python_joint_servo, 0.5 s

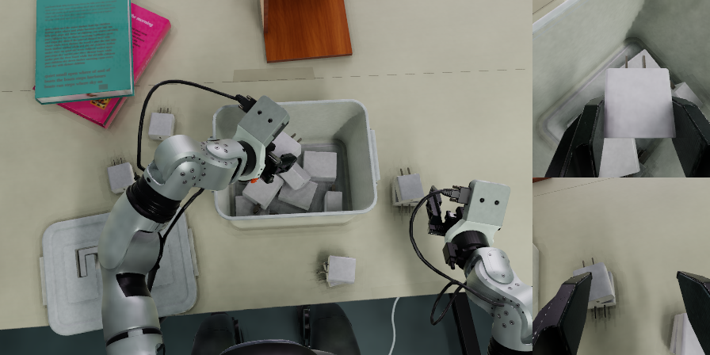R joints 6 -50 -46 -32 95 66 -35, 266 -292 119, 81 -11 -58, -20 -98 -8, 60. L joints -86 25 -34 19 -95 77 24, 343 -30 136, 33 -57 -75, -70 -68 22, 41. Camera 78 7 918, 28 -1 -96, -5 -100 0
right.servo_j([0.103, -0.871, -0.805, -0.563, 1.655, 1.146, -0.619])
right.gripper.move(0.060)
left.servo_j([-1.498, 0.434, -0.593, 0.335, -1.661, 1.346, 0.422])
left.gripper.move(0.041)

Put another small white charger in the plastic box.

right.servo_j([0.271, -0.709, -0.900, -0.659, 1.523, 1.140, -0.606])
right.gripper.move(0.061)
left.servo_j([-1.537, 0.246, -0.718, 0.495, -1.519, 1.276, 0.284])
left.gripper.move(0.027)
